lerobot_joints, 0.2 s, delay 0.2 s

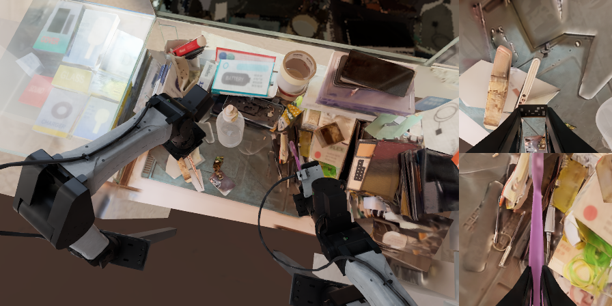R joints 27 72 30 -11 8 -7, 282 -190 74, 59 15 -79, 46 -87 18, 10. L joints -26 111 81 -60 0 -81, 317 156 69, -1 0 -100, 82 -57 -1, 24. Camera 151 0 776, 24 5 -97, 20 -98 0
{"right_j1.pos": 27.2, "right_j2.pos": 72.5, "right_j3.pos": 29.9, "right_j4.pos": -10.5, "right_j5.pos": 8.1, "right_j6.pos": -6.9, "right_grip.pos": 10, "left_j1.pos": -25.8, "left_j2.pos": 110.9, "left_j3.pos": 80.6, "left_j4.pos": -60.4, "left_j5.pos": 0.2, "left_j6.pos": -81.1, "left_grip.pos": 24}

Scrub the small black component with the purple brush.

{"right_j1.pos": 42.8, "right_j2.pos": 71.8, "right_j3.pos": 39.6, "right_j4.pos": -23.2, "right_j5.pos": 9.9, "right_j6.pos": -2.4, "right_grip.pos": 0, "left_j1.pos": -25.8, "left_j2.pos": 110.9, "left_j3.pos": 80.6, "left_j4.pos": -60.4, "left_j5.pos": 0.2, "left_j6.pos": -81.1, "left_grip.pos": 19}
